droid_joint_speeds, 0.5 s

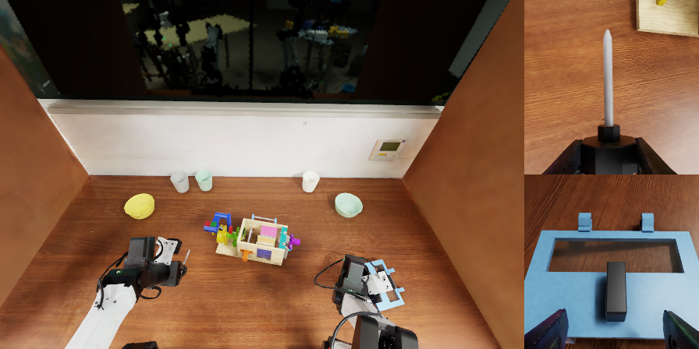R joints -18 73 15 9 40 47, 213 -434 62, 28 -77 -58, -96 -23 -16, 54. L joints 3 60 36 -39 20 6, 246 207 112, 44 -32 -84, -18 -95 26, 30. Camera -57 -32 886, 69 -3 -73, -1 -100 3

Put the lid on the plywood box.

[-0.18, 0.35, -0.01, 0.47, -0.13, -0.18, 0.43, 0.00, 0.00, 0.00, 0.00, 0.00, 0.00, 0.74]
